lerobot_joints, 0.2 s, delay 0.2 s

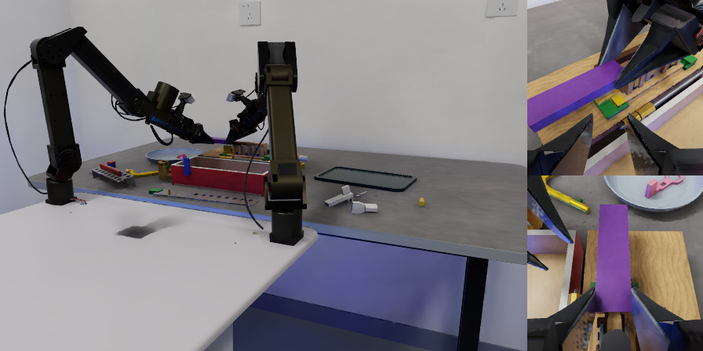R joints 29 130 115 -47 -38 -52, 425 46 108, 0 71 -70, 100 -1 0, 28. L joints -27 87 39 19 8 5, 369 92 113, 70 -51 -50, -59 -81 0, 28. Camera -817 -631 371, 88 40 -26, 41 -91 -1
{"right_j1.pos": 29.5, "right_j2.pos": 129.9, "right_j3.pos": 114.6, "right_j4.pos": -46.7, "right_j5.pos": -37.8, "right_j6.pos": -52.4, "right_grip.pos": 33, "left_j1.pos": -26.6, "left_j2.pos": 86.7, "left_j3.pos": 39.2, "left_j4.pos": 18.5, "left_j5.pos": 7.5, "left_j6.pos": 4.8, "left_grip.pos": 33}

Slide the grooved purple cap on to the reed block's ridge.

{"right_j1.pos": 28.9, "right_j2.pos": 129.2, "right_j3.pos": 113.9, "right_j4.pos": -46.6, "right_j5.pos": -38.5, "right_j6.pos": -52.7, "right_grip.pos": 0, "left_j1.pos": -26.6, "left_j2.pos": 86.7, "left_j3.pos": 39.2, "left_j4.pos": 18.5, "left_j5.pos": 7.5, "left_j6.pos": 4.8, "left_grip.pos": 32}
